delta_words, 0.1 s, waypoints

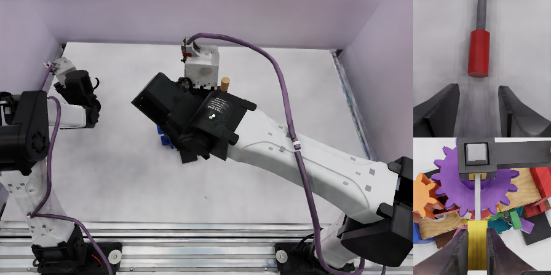R -5 453 315, 7 51 86, 100 -4 -6, 13. L -434 670 509, -65 33 68, 72 0 69, 29. Camera 704, 3 89 46, 100 -3 0

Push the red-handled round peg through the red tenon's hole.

R left 2 up 1 away 6 ccw 1 close 13 L up 1 away 1 tipaway 0 close 1
